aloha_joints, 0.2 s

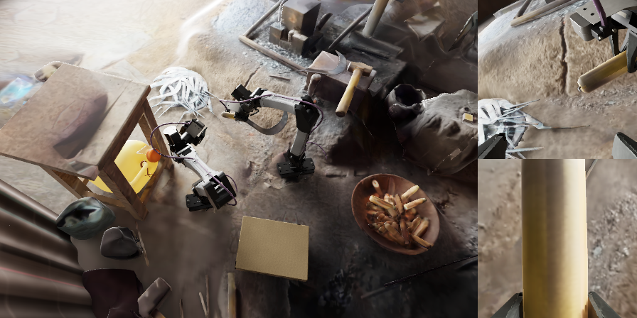R joints 46 89 74 -48 3 -22, 317 -44 174, 40 21 -89, 78 -58 22, 32. L joints 28 47 32 -6 67 43, 260 173 268, 63 -77 -14, -75 -54 -39, 58. Camera -560 301 1280, 49 -19 -85, -37 -93 0
[0.493, 0.828, 0.551, -0.100, 1.164, 0.754, 0.65, 0.799, 1.562, 1.292, -0.832, 0.061, -0.383, 0.35]

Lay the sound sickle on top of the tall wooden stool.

[0.493, 0.828, 0.551, -0.100, 1.164, 0.754, 0.65, 0.751, 1.532, 1.363, -0.831, -0.091, -0.663, 0.00]
